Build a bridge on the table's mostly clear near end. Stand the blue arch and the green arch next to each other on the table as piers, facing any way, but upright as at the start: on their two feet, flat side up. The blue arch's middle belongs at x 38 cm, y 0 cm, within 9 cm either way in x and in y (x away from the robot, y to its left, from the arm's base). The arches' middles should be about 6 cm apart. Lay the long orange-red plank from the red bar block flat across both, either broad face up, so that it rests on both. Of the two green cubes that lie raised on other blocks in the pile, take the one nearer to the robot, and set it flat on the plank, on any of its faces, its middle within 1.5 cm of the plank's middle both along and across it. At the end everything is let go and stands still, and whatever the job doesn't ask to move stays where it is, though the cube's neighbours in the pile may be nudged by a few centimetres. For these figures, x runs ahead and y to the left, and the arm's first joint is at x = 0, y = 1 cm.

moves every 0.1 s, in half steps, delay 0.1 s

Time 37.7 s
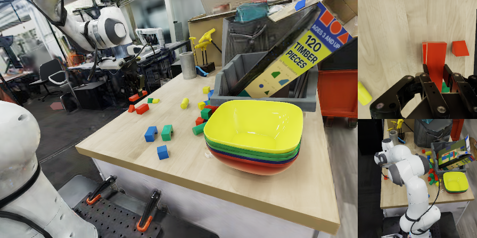C529 R444572449500600500421500562029e424453343

hold
hold
hold
R513498469500514500490
R524498444500526500490
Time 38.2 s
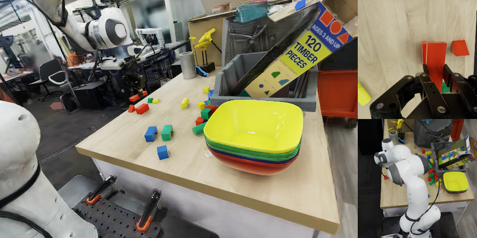C529 R444573449500600500421500562029e424453343

R525498438500528500490
R526496418502534499490
R526492408503540498490
R523490411504538499490
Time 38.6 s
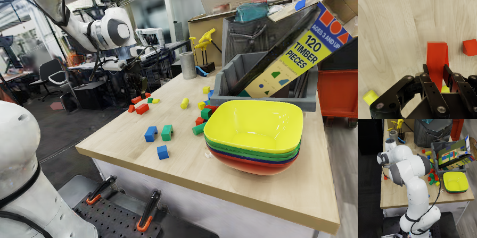C529 R449574441499600497431501572029e425451340

R528490404506542498490
R530492400508544497490
R529494409508540497490
R528494404508542497490
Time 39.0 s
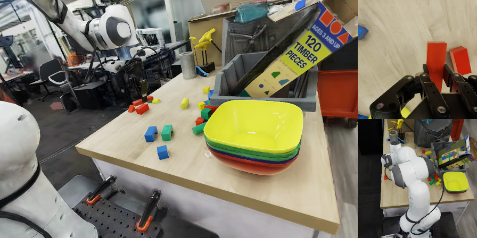C529 R453573430499600497446502584029e424448332

R531494402507544495490
R527494410507540495490
R530494408507542495490
R532494404507544495490
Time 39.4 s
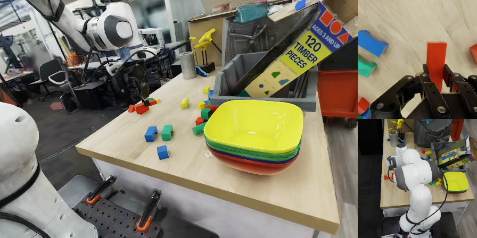C529 R458573418498600497462502593029e423446324

R529494413508540494490
R532494407507540493490
R532494404507542493490
R530494410506538491490
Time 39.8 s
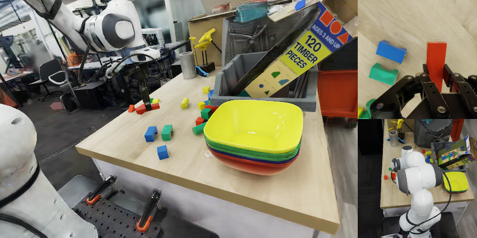C529 R462573407497600497481502598029e422444317

R535500407506540491490
R536504409506540491490
R534508413503538490490
R528520429503532490490
